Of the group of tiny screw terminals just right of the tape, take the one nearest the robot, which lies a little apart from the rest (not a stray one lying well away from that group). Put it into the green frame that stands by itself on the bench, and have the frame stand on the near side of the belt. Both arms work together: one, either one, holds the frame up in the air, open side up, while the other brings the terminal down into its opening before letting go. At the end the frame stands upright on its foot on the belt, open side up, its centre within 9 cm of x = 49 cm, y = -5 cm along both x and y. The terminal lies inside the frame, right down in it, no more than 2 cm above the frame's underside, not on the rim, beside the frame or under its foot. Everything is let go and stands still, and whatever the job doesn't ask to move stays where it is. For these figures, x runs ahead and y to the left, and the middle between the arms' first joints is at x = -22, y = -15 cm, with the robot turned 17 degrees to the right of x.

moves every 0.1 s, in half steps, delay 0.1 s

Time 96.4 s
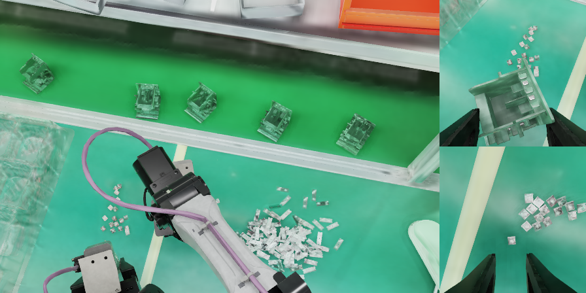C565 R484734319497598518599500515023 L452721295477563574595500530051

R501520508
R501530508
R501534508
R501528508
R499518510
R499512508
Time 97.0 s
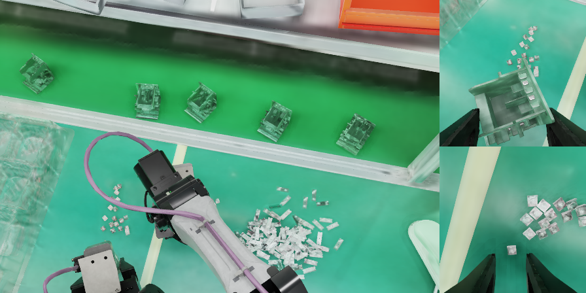C565 R484739319498598518599499515023 L452721295477563574595500530051

R498512504
R500514500
R502516500
R502514500
R500512502
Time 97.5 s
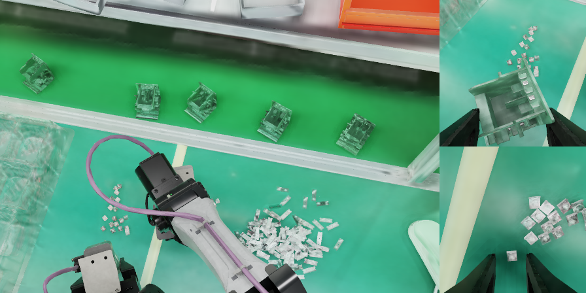C565 R484741319498598518599499515023 L452721295477563574595500530051

R498508504
R498504504
R500504504
R500504504
R501504506
R500504504
R498504504
hold
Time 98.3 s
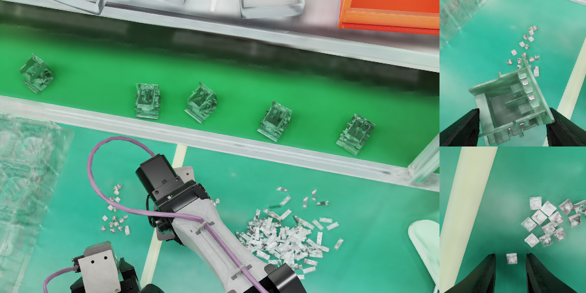C565 R484742319497598519599500515023 L452721295477563574595500530051

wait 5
R500500500
R500498502
R500498502498500498495
R498498502498500498495
R500498500498500498493
R502498498498500498493
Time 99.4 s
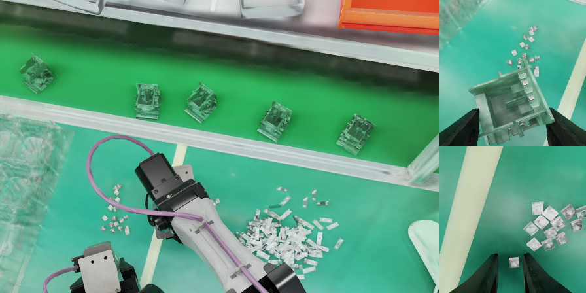C565 R483742320497598519599500515017 L452721295477563574595500530051

R504498498498500498493
R504498496498500498494
R504498496498500498495
R502498498498500498495
R502498498500500498495
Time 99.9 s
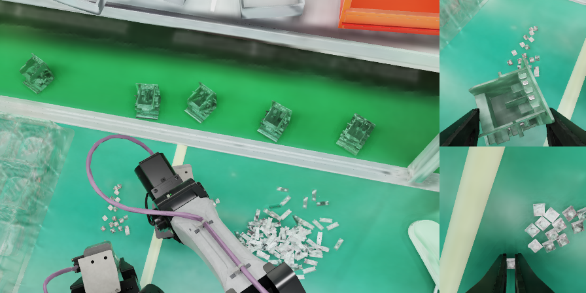C565 R483742320497598519599500515005 L452721295477563574595500530051

hold
hold
R504498500
R504486500496506502506 L502500498500510500500
R504472498491512505500 L502500498500518502500
R500450496485522508500 L504500496498532500500
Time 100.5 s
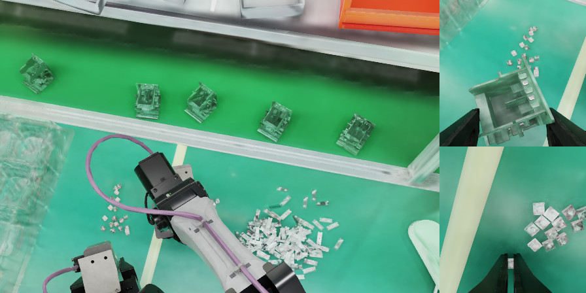C565 R483741319498599516599499515004 L452720295479562575596499528051

R494430499480532514500 L505508489496544502500
R487428491476538519500 L509514487494552503500
R483434476472540519500 L519516488493560505500
R479450458468540518500 L523516487493562505500
R474458451466540518500 L529516487493568507500
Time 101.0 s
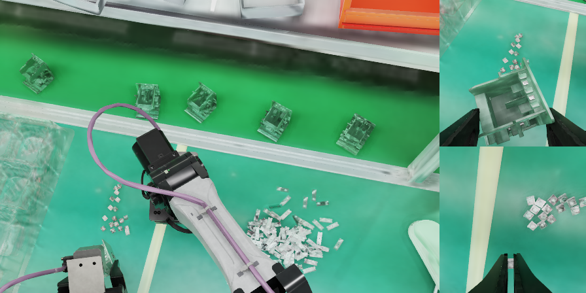C565 R481729320493599507600507494004 L450718295496560580600498507051

R468458447466542518500 L534516484493570505500
R462456448466542520500 L536516482493572505500
R458452451468542520500 L542518479493576505500
R456450449468542520500 L544516477494578503500
R454450447468542520500 L550514476496580500500
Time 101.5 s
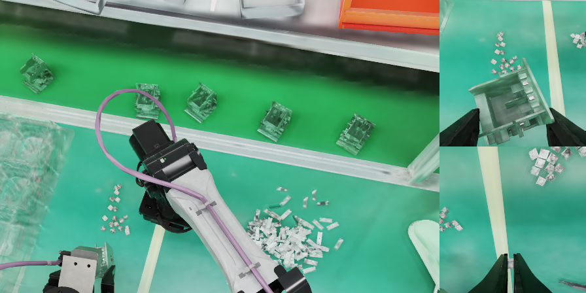C565 R477722313484599493594513468004 L448718294516563576598501479051

R451450445468542520500 L552508476500582496500
R451450445468542522500 L556500477501584494500
R450446447468542522500 L556492477503584494500
R450440449471540524500 L558480481509584491500
R448430450473540523500 L554468484515582488500
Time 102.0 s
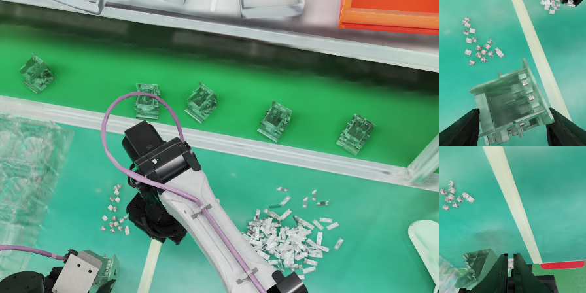C565 R471718306475595481583511446004 L449722291536570562587499451051

R448424454475540525500 L549468486517572488500
R448420454475542525500 L545470487518564486500
R461426462482530522500 L539472489518548486500
R460440468488526521500 L533474492516534486500
R459452473490522519500 L530474497515524488500
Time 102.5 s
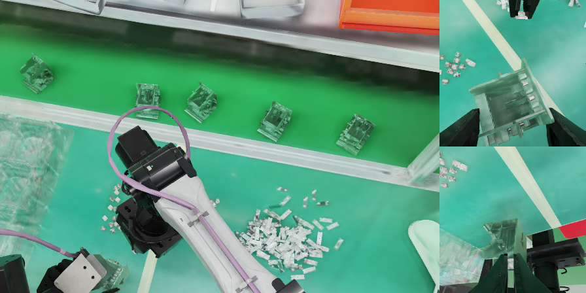C565 R464712299463589473567506426004 L453721289554569548567499426051

R457458473492518519500 L526474499513516486500
R455456479496516519500 L524476499511514487500
R462458482498512518500 L522478499511512487500
R466458488500510518500 L520480500509510487500
R469460490502508518500 L516484500507508489500
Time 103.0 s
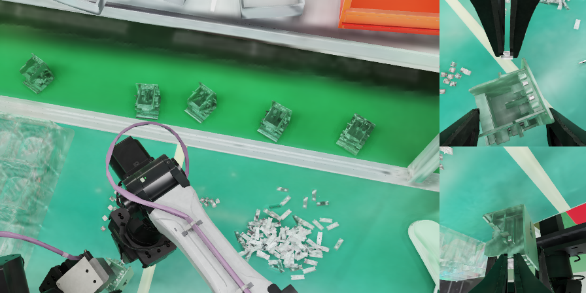C565 R460713295459587471560502420004 L454719289558567547563500423051

R471464489502508518500 L512488501505504491500
R470462487502506518500 L506492501
R473458491504504518500 L502494502
R475458491504502516500 L502496504
R477460489504500514500 L502496502
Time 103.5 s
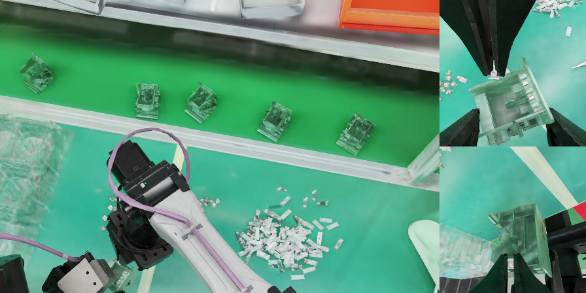C565 R459714295456585473556503417004 L456718288561564547561500421051

R479460488504498514500 L502498502
R479460488504498514500 L502498502
R478460486504498514500
R482464488501498512500
R489474489501498508500
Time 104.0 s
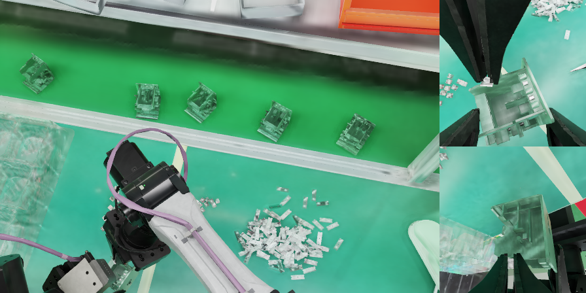C565 R457711295453584474556505417004 L456717289562562548561500420051

R498488498 L496508498
R505496505 L496510496494498503500
R505500507 L496510496494498503500
R505500507 L496510496494498503500
R505500505 L496510496494498503500
R502500504 L496508496494498503500
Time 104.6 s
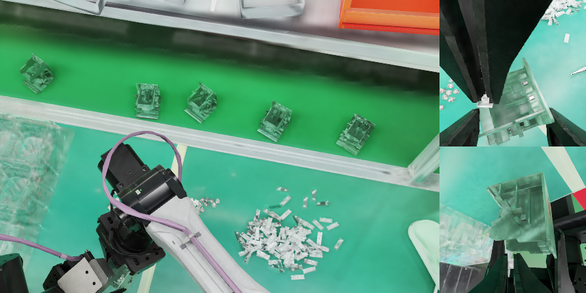C565 R455709293451583473557507418004 L456717289563561548560501420051

L496508496494498503500
L496506496
L498502498
hold
hold
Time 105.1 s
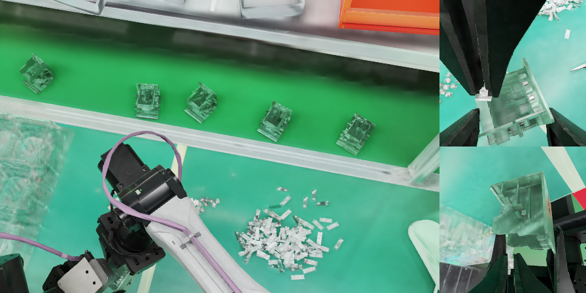C565 R455709293451583473557507418004 L456718289562563547561499421051

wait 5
L500496502
R500504500
R498510498
R497516494
R497522492
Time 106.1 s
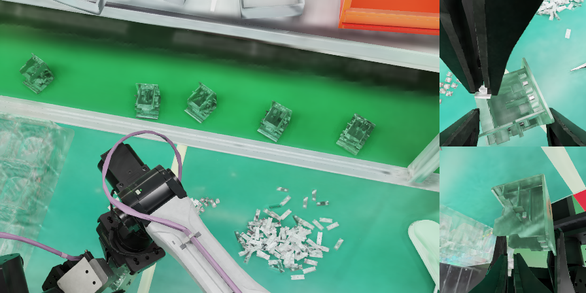C565 R455710293451583474557508418004 L456718289562563547561499421051

R497524490
R495518495
R495516495
R495516495
R497516492
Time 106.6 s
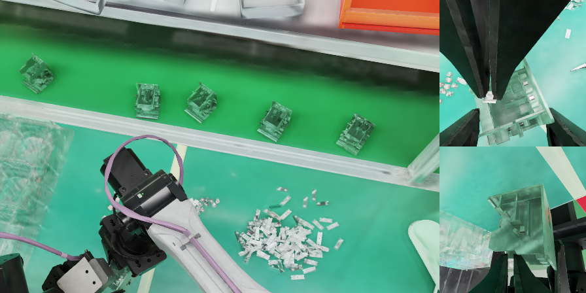C565 R455713293451583474556508418004 L456718289561563547561499421051

R497516492
R497514492
R497514492
R497514492496500498514
R497514490496500498511
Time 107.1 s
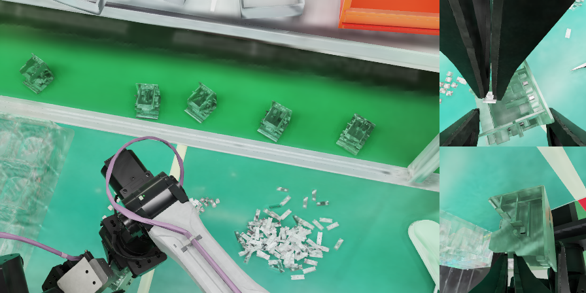C565 R455713293450583475556508418006 L456718289561564547561499421051

R499514492496500498507
R499512494
R500508496 L502496502
R500508496 L502496504
R500508496 L502496504
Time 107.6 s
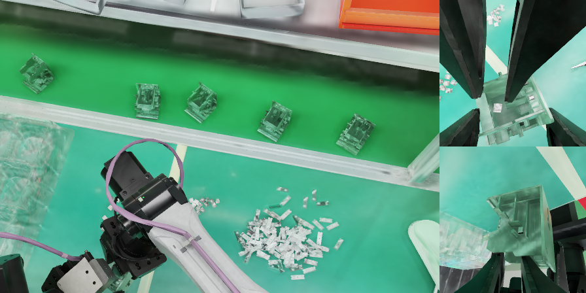C565 R455713292450583474556508417015 L455718288561565547562499421050

R500508496 L504496502
R500506498 L504496504
R502506498 L502496504
R502504502
R504504504
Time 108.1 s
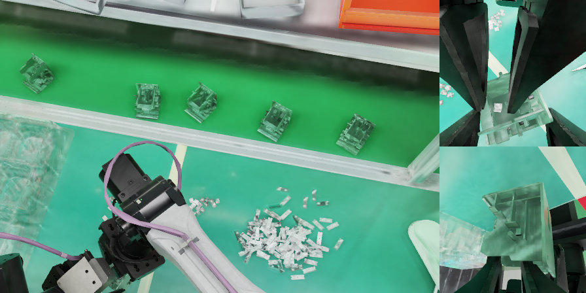C565 R454714292450583474556508418015 L456717289562563547561500421050

R504504504
R504504504
R502504502
R502504502
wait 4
R508486503
R515472508502498498500
R532450512504496498500
R547430521508494497500
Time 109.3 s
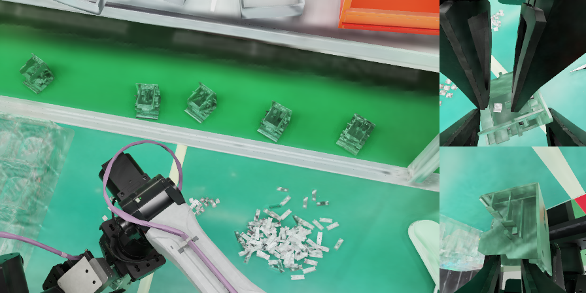C565 R455713291452583473557506418015 L456717289562563547561499421050

R542440515506494499500
R559454507511488495500 L496500517500496502500
R574470497515482488500 L492500533500492502500
R586468494519478488500 L489498548500490502500
R596462497523478487500 L484498570500486502500
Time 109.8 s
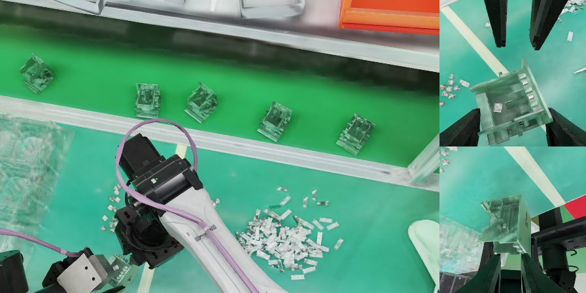C565 R467708295460588474561505421015 L455718292562563547562498422050

R598458497527476489500 L480496587502482504500
R596460497529474491500 L476494601504480504500
R570466498523478493500 L479492581506482503500
R556470500520482496500 L477490583507480505500
R548472500518482496500 L478488587507480505500
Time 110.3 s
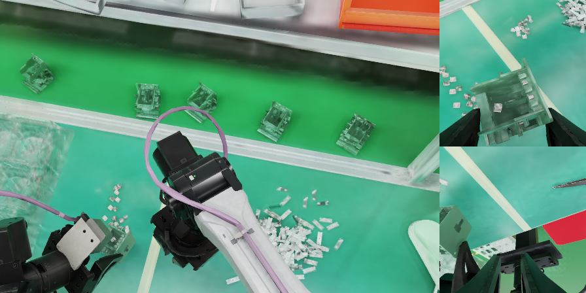C565 R482706295470593480570507429015 L453718305558564550568496427050

R552474496518484496500 L477492599504478504500
R542470497516488498500 L479494579504480504500
R526468497514490500500 L479494579504480504500
R512470501512492503500 L479492583504480504500
R506474497509494505500 L477494599504478504500
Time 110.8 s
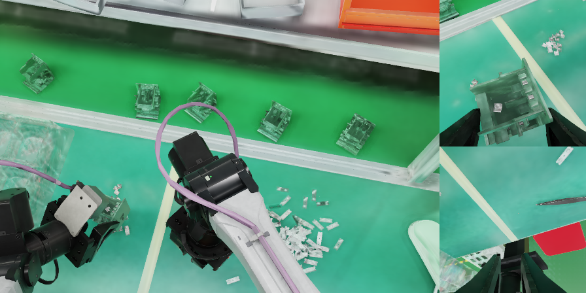C565 R488706295474595482574507434015 L450717320553564555574497433050

R504472498509496505500 L481496577504482504500
R504472496509498505500 L481494577504480504500
R504474496507498505500 L479494581502480502500
R504476498507498505500 L477496595502478502500
R502484500504498504500 L480498575502480502500
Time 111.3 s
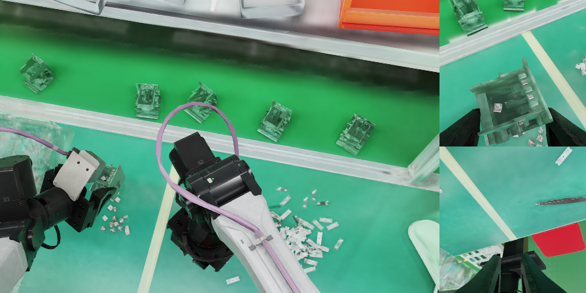C565 R489703295473595484575510435015 L447716336548564560580497439050

R502494500 L482498573502480504500
L481498579500478502500
L479498595502478502500
L480500575502480502500
L480502571500480502500
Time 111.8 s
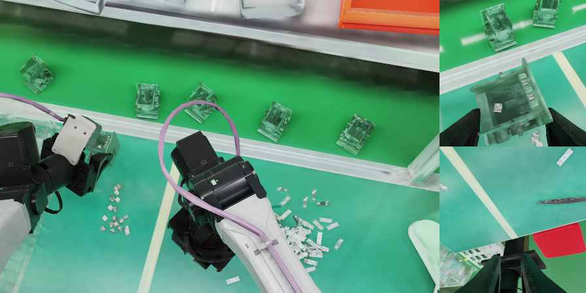C565 R489702295473595485576512436015 L444716350543564564584498446050

L481500577500478502500
L479500593500476502500
L482506569498480502500
L482510567498480502500
L482512571496478502500
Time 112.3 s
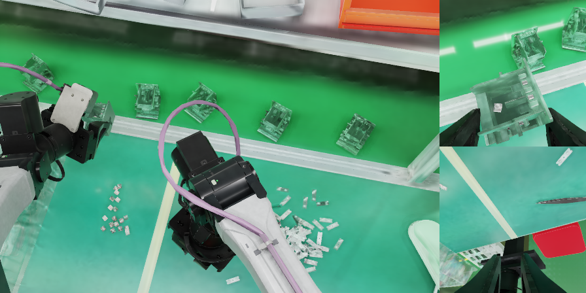C565 R489702295473595485576511436015 L441714364537563568589499453050

L480510587496476502500
L483514564496480502500
L483522560496480500500
L481530565494478501500
L483532578494478501500
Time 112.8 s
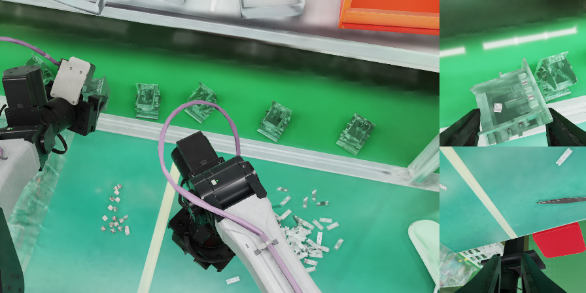C565 R489702295473595485576511436015 L438714380530562572592499462050

L487544580494482503500
L490552574494486503500
L491552557494490501500
L493558545494492501500
L494556535496492500500
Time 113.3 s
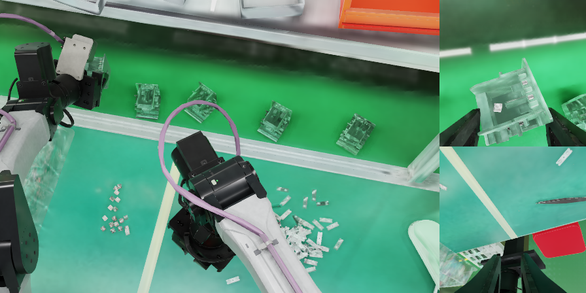C565 R489702295473595485576511436015 L437720393527563573594499466050

L496550533498492502500
L496546531498492502500
L497530525500492502500
L498526518500492502500
L499526512500494502500
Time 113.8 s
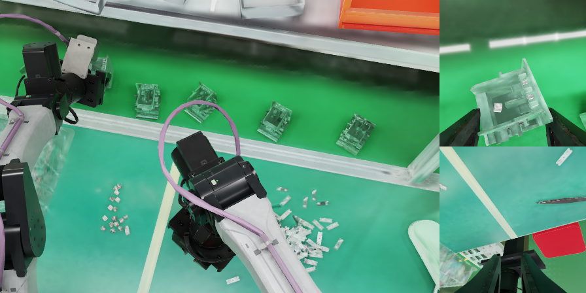C565 R489702295473595485576511436015 L436727398527564572594498467050

L499530512500494502500
L499534512500494502500
L499534510502494502500
L499530512502494502500
L499526512504494502500
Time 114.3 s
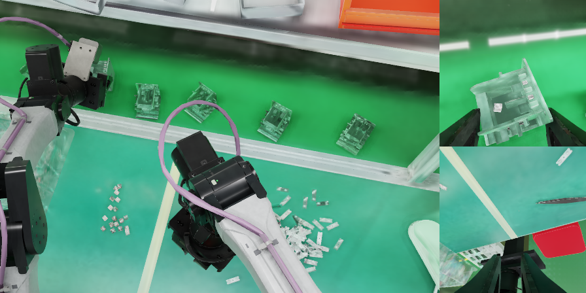C565 R489702295473595485576511436015 L436730398527565571594498467050

L499526508502494502500
L499524506502494502500
L499522506500494502500
L500524504500494502500
L500524502498494502500
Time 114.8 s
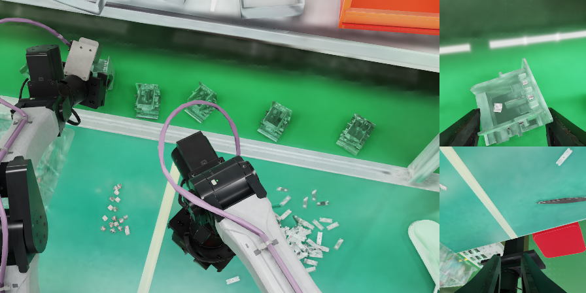C565 R489702295473595485576511436015 L436731399527564572594499467050

L500524502498494502500
L500524502498494502500
L498518500
L498510498
L498508496
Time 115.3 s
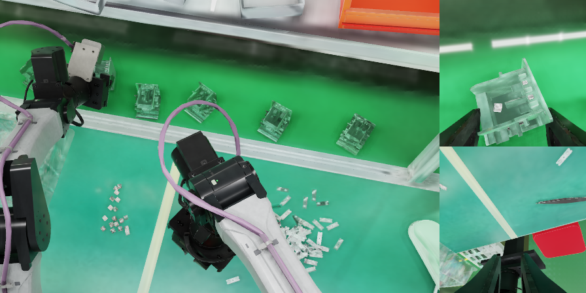C565 R489702295473595485576511436015 L436733400524564573595500469050

L498506496
L498506496
L499506494
L499506494
L500506496
L499506494
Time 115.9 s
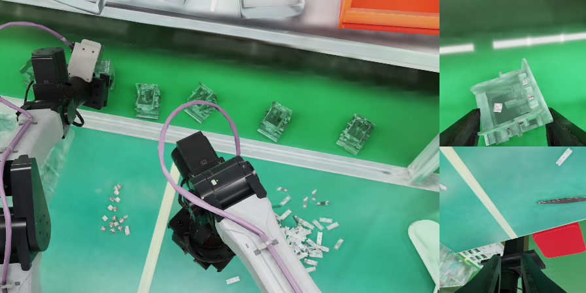C565 R489702295473595485576511436015 L436733400524563574595500469050

L499506494
L499506494
L500506496
L500506496
L500506496
L500504496
L500504496
L500506496
L500506496
L500504496498500498524
L502504496498500498524
L502496502500500500515
L501480512508502499500
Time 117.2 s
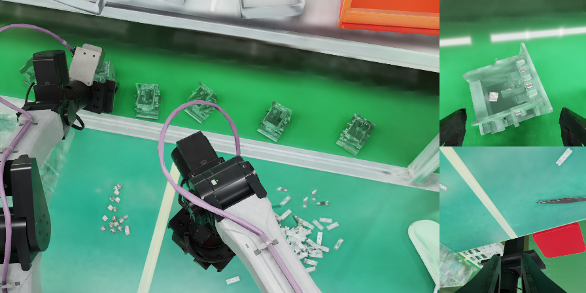C565 R489702295473595485576511436015 L436736398524567570595498470072

L500458514510502501500
L500438514512502501500
L501404512512502501500
L501366512516502500500
L500344516520502500500
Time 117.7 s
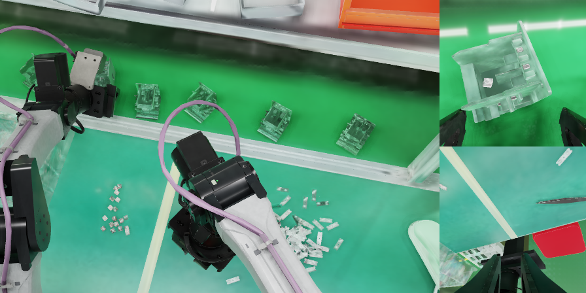C565 R489702295473595485576511436015 L436738395524571566595496470073

L501344528526502501500
L501350530526502501500
L503386524522502501500
L500410520520502500500
L500418520520502500500
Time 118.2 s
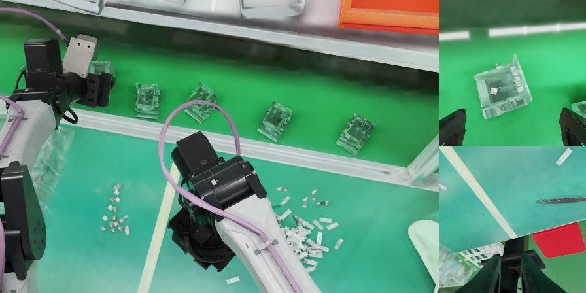C565 R489702295473595485576511436015 L436726395524571567595496470073

L501416524522502501500
L503416524522502501500
L501414526522502501500
L499418524522502501500
L501434522518502500500
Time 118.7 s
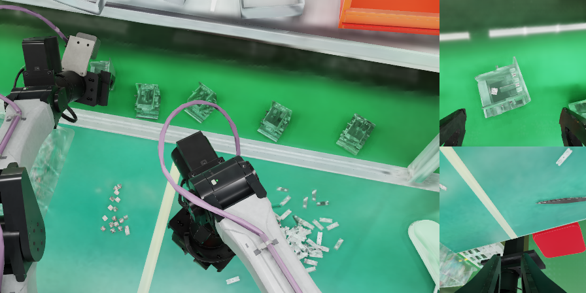C565 R489702295473595485576511436015 L436721396524568569595497470073

L502462514512502501500
L503494508
L504512500
L502516498
L502516498
